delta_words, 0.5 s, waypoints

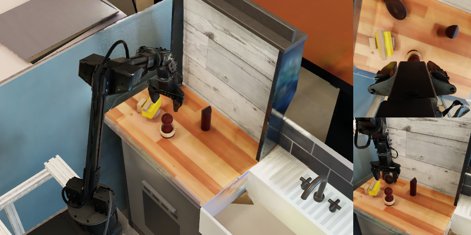R -25 975 936, 6 99 9, 87 0 -50, 55. Camera 1088, 0 74 67, 100 0 0

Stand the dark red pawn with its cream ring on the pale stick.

R right 1 down 55 near 4 tipaway 0 open 1
